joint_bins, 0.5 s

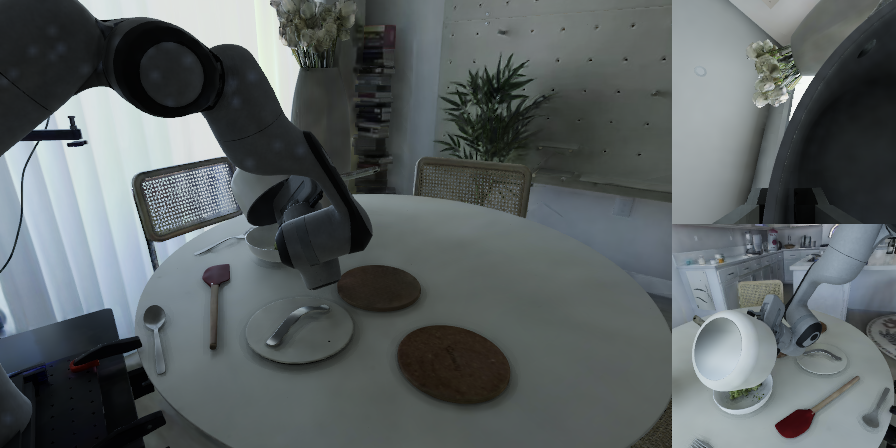R joints -4 55 6 -102 116 56 -8, 607 211 250, 12 69 72, -6 73 -68, 8. Camera 189 -600 484, 51 77 -38, 83 -56 -1

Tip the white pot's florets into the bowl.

140 93 123 110 124 164 127 0
